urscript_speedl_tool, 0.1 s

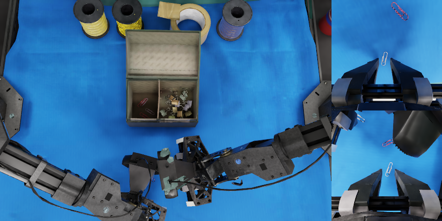R 41 742 13, -47 88 -8, -16 0 99, 19. L -64 765 -67, -3 100 -1, 97 3 -25, 20. Camera 781, 2 97 23, 100 -2 0

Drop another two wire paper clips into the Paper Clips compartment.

speedl(in_tool([0.000, 0.000, 0.000, 0.00, 0.00, 0.00]), a=5) # right
rq_move(169) # right
speedl(in_tool([0.000, -0.001, 0.008, 0.00, 0.00, 0.00]), a=5) # left
rq_move(168) # left
